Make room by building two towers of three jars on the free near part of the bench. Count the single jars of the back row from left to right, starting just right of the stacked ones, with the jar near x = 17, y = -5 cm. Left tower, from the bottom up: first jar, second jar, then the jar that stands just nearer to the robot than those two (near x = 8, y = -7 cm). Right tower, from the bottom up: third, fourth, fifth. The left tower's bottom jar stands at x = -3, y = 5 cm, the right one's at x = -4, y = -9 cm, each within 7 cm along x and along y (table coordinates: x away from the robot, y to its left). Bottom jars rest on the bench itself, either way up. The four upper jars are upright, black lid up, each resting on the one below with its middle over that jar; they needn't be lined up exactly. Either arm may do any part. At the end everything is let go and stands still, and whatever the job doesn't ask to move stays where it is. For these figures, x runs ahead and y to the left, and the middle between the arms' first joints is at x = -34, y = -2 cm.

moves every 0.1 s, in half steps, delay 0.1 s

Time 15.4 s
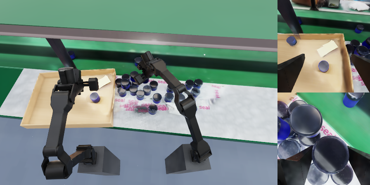C560 R504718404473589537580500560054 L426672366497565576600500504086

R500494502
hold
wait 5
R492500492
R472498464
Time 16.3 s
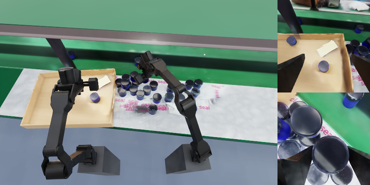C560 R504717404472589537580500560054 L426672366497565576600500504086

R452496431
R439498403498500500490
R440498387
R449500379
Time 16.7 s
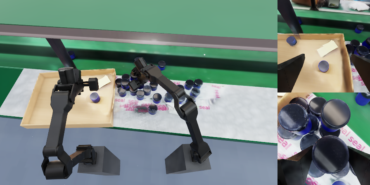C560 R492716387472589537579499561054 L426672366497565576600500504086

R462504386
R475506406
R489504443
R497502478
